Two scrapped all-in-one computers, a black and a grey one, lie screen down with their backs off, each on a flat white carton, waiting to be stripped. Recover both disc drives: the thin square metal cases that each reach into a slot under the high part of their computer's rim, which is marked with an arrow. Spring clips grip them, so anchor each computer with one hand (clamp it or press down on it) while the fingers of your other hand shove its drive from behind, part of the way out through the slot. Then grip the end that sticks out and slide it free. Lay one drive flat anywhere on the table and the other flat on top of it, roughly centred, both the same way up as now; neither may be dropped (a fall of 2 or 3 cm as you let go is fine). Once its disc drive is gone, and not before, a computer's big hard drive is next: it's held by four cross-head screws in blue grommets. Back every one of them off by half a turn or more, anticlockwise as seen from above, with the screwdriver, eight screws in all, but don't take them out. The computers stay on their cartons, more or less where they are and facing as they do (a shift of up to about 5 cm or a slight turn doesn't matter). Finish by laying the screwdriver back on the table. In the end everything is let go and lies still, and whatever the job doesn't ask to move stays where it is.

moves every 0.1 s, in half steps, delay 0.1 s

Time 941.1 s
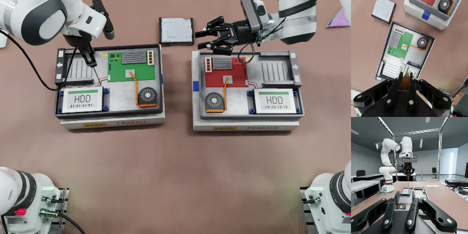C570 R516686383402504483483501599039e629604318 L433691366499600497524498403024e373589268

L500498492506610496490
L500500490506624496490
L500500490504638496490
L500500490504604496490
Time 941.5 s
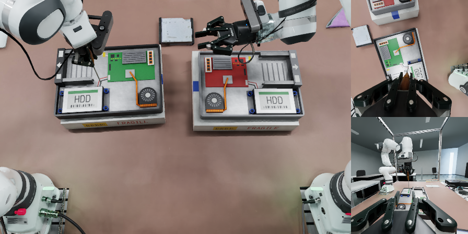C570 R516686383402504483483501599039e629604318 L433691366499600498462498407024e371589269

L470500487504574498490
L441500482504552498490
L423500478504542498490
L409496471504538496490
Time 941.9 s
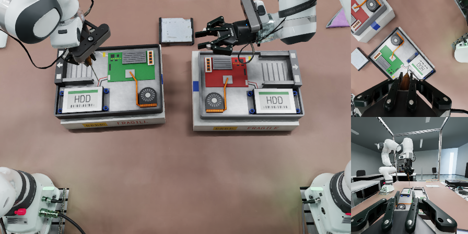C570 R516686383402504483483501599039e629604318 L428692367498600498433498426024e369589269

L403494465504538496490
L409492463502536496490
L407494461502526496490
L405494463502516496490
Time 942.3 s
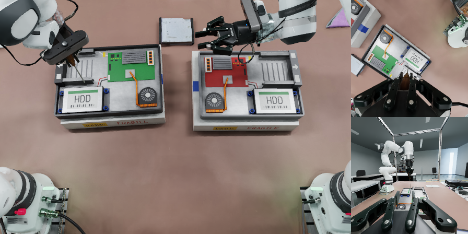C570 R516686383402504483483501599039e629604318 L414691366498600498421498439024e363590263

L411498465504510496490
L411498467504506496490
L419498467504504496490
L429498468504504496490
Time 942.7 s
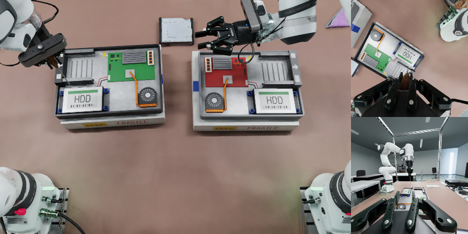C570 R516686383402504483483501599039e629604318 L401691364498600499419497441024e359591257

L441498470504502496490
L461500473504502496490
L479510475
L491520476
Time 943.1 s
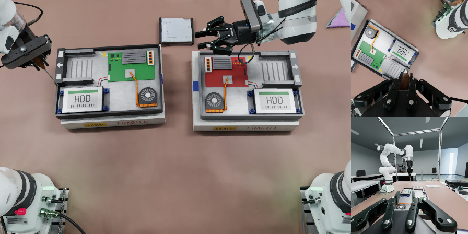C570 R516686383402504483483501599039e629604318 L393691363498600499419498441024e357593254

L497526480
L500526484504502496490
L502524490504502494490
L502524492506502494490
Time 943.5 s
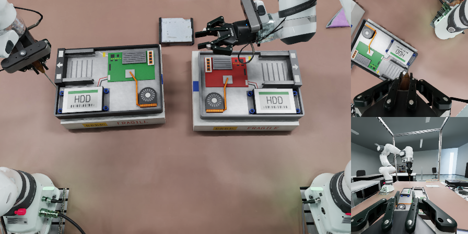C570 R516686383402504483483501599039e629604318 L392694361498600498419497442024e356593253

L502524494506502496490
L504522494506502496490
L504518494504502496490
L504512496504502496490
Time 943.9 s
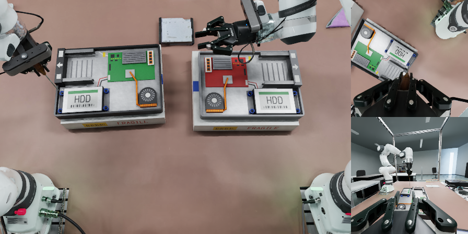C570 R516686383402504483483501599039e629604318 L392697361498600498419497442024e356593253

L502510498504502496490
L502508498504502496490
L504508498504502496490
L504508496
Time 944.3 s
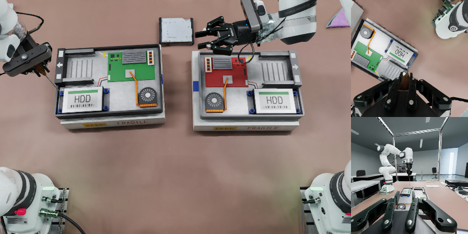C570 R516686383402504483483501599039e629604318 L392697361499600498419498442024e356593253

L506504496
L506500494
L506496494
L504494496
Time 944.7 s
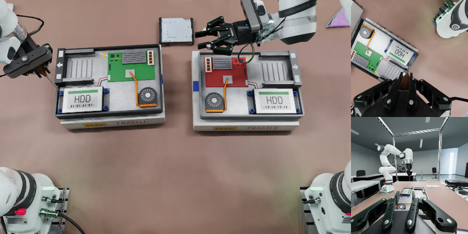C570 R516686383402504483483501599039e629604318 L392699361500600499418499443024e355593253

L502494496
L500496498
hold
hold
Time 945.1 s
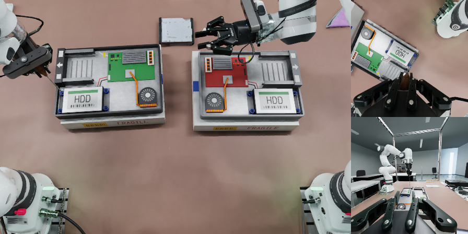C570 R516686383402504483483501599039e629604318 L393698361500600500418500443024e354593252

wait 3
L498506500
L498512502
L498512502
L498514504
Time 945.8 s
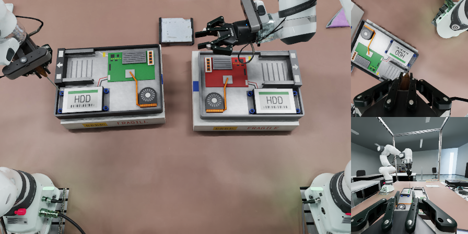C570 R516686383402504483483501599039e629604318 L392698360500600499418500443024e354593252

L500514506
L500514508
L500516508
L500518508
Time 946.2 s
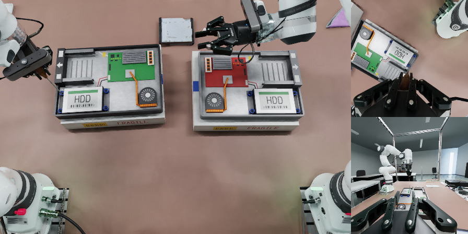C570 R516686383402504483483501599039e629604318 L392699360501600500418500443024e354593252

L500520506
L500516508
L500514508
L500510510
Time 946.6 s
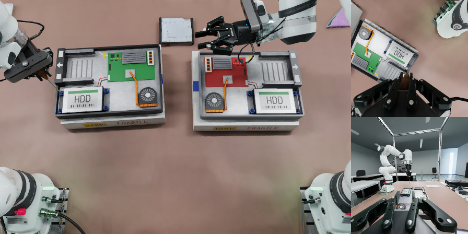C570 R516686383402504483483501599039e629604318 L392701359501600500418500443024e354593252

L500508510
L500508510
L500508510
L500508510
L498508508
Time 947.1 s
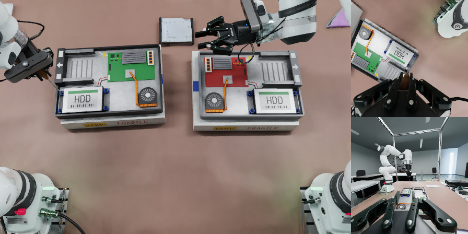C570 R516686383402504483483501598039e629604318 L393701360501600500418501443024e354593252

L498506506
L498502506
L498498504
L498494504
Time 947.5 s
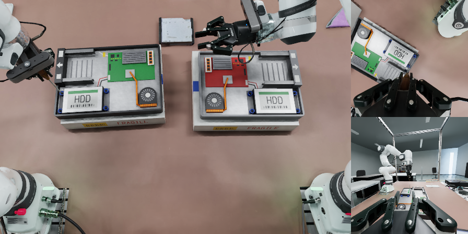C570 R516686383402504483483501598039e629604318 L393703360500600499418500443024e355593254

L498494504
L498496502
L498498498
hold
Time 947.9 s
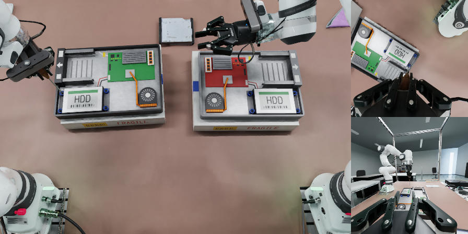C570 R516686383402504483483501598039e629604318 L393702361500600500418500442024e355593254

hold
hold
hold
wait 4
L498500498
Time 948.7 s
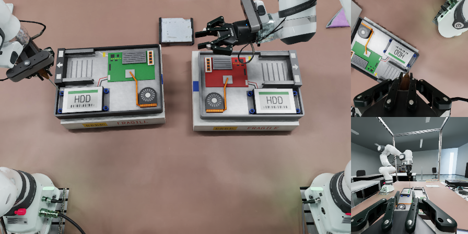C570 R516686383402504483483501598039e629604318 L392702360500600499418500442024e355593254

L496508496
L496520494
L494534490498500500490
L496550486496500502490
L494562484
L493572478494500502490
L493578474492500502490
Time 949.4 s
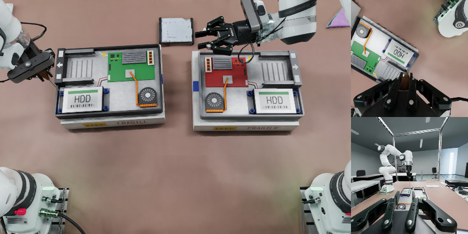C570 R516686383402504483483501598039e629604318 L392704361500600500418500442024e355592255

L491580470492500504490
L491582468490500504490
L495578472490486504490
L501576476490472504490
L503574478490472504490
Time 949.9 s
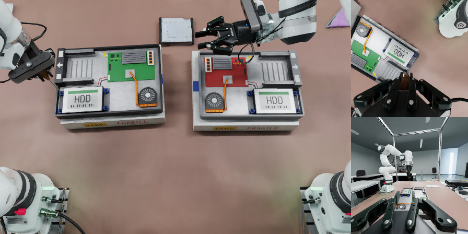C570 R516686383402504483483501598039e629604318 L392704361500600500422500438024e356592255

L503570478490432506490
L503568478492394506490
L503566478492362506490
L501568476492350504490
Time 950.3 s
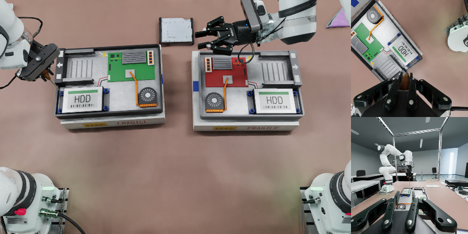C570 R516686383402504483483501598039e629604318 L393704361498600500456499410024e358592255

L499568476494344502490
L497568476494342502490
L497568474494340502490
L497568474494340502490
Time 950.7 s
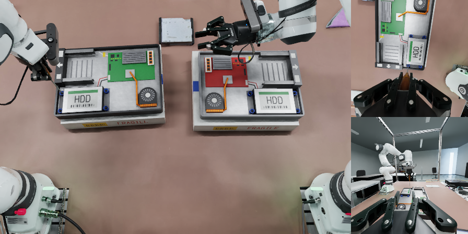C570 R516686383402504483483501598039e629604318 L394704362497600500535501406024e365591254

L495568472494340502490
L495568472494338502490
L495570470494338500490
L495570470492338500490
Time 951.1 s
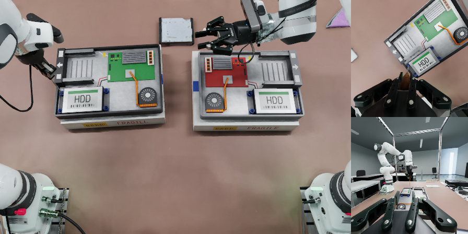C570 R516686383402504483483501598039e629604318 L394704362497600501593503463024e371591253

L495570470492338500490
L495568468492338500490
L495566468492338498490
L497564466492338498490
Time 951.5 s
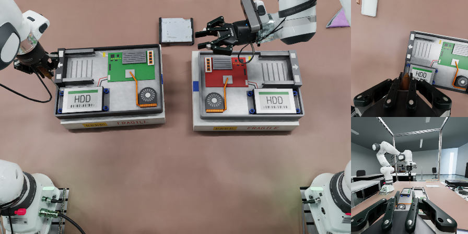C570 R516686383402504483483501598039e629604318 L393704363496600501590503544024e377591252

L497562466492340498490
L499560466492340498490
L501558464492340498490
L503558464494340498490
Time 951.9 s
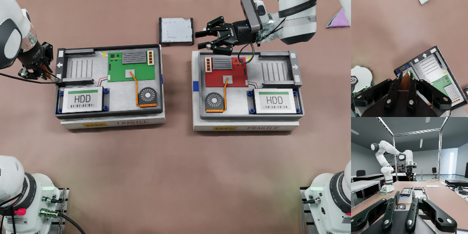C570 R516686383402504483483501598039e629604318 L393704363496600500527501596024e383592253

L503558464492388496490
L505556464492436496490
L505554464492472494490
L505552464492486494490
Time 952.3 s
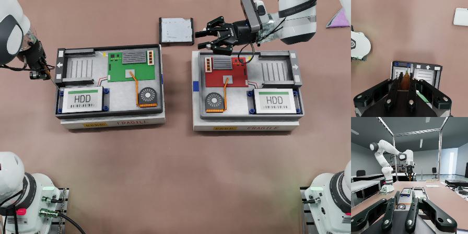C570 R516686383402504483483501598039e629604318 L392704363496600499483500598024e386592253

L500500500500500500490
L500500500500500500490
hold
hold
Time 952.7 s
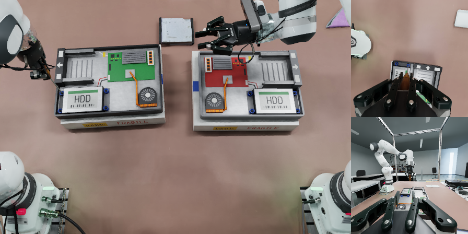C570 R516686383402504483483501598039e629604318 L392704363495600499482500598024e386592253

hold
Le498500500
Le496500500
hold
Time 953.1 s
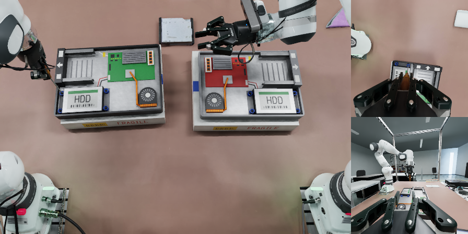C570 R516686383402504483483501598039e629604318 L393704363495600499482500598024e387592253

hold
L500456500502500492490
L500412500504500488490
L500406500504500488490
L506414498504502490490
L512446492504552492490
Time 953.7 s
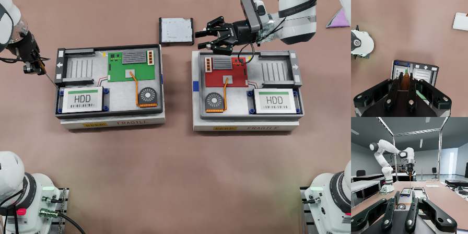C570 R516686383402504483483501598039e629604318 L390694364498600499480501598024e386592251

L518472489502600494490
L518488489502636494490
L512494492502652498490
L506500492502658500490
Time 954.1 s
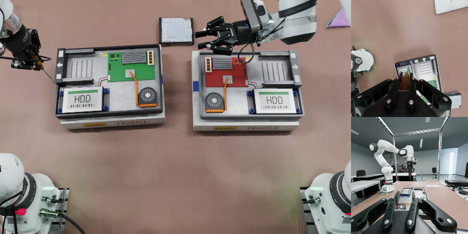C570 R516686383402504483483501598039e629604318 L392690364501600499536501593024e382593248

L504504494504660500490
L506506498504662500490
L506506502504662500490
L508508502506664500490
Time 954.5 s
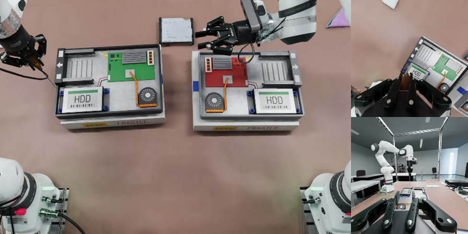C570 R516686383402504483483501598039e629604318 L392690363501600498593500537024e375592248

L508508504506664500490
L508508504506664500490
L508508504506662500490
L510508504506662500490
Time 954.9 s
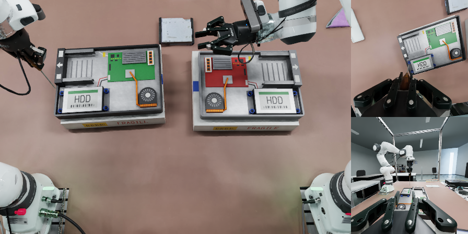C570 R516686383402504483483501598039e629604318 L391690363501600498590499456024e368592249

L510506504506662498490
L512506504506664498490
L512504502506664498490
L512504502506664498490
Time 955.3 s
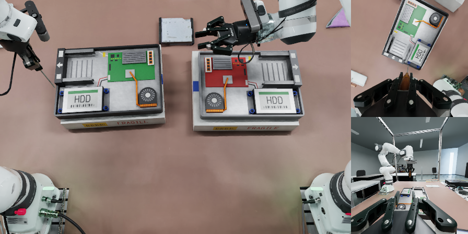C570 R516686383402504483483501598039e629604318 L391691363500600497528497404024e361592251

L512500502506664498490
L514498500506664498490
L514494500506662498490
L513492468506628498490
